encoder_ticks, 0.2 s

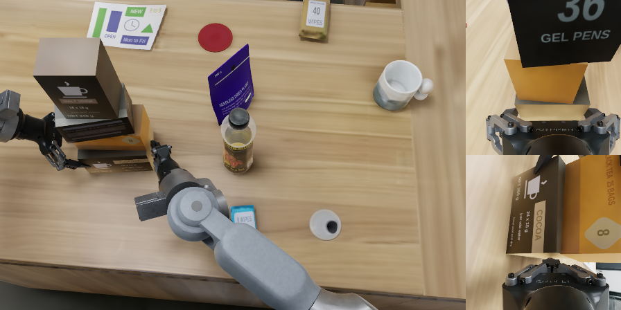R joints -50 92 -28 84 -69 -31 -35, 497 222 59, 70 45 -56, 57 13 81, 0. L joints 157 34 -61 -59 -69 -30 54, 483 361 52, 10 -65 -75, -99 -16 0, 102. Camera 97 7 1017, 37 3 -93, 8 -100 0
1480,3090,1725,3003,1259,1697,1653,0,3830,2436,1358,1382,1261,1710,2658,102

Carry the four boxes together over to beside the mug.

1481,3090,1723,3003,1261,1695,1654,0,3826,2440,1359,1373,1265,1715,2652,100
